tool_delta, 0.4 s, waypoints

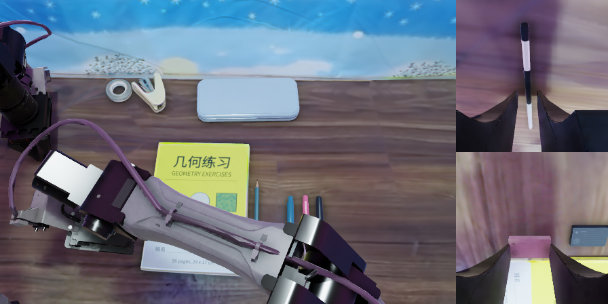R -183 688 165, -37 93 3, 6 -1 100, 42. L -360 711 330, 0 100 -1, 99 0 13, 21. Camera 725, 0 91 42, 100 0 0

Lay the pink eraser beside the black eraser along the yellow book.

R490496521502495501489 L499502502500499498499
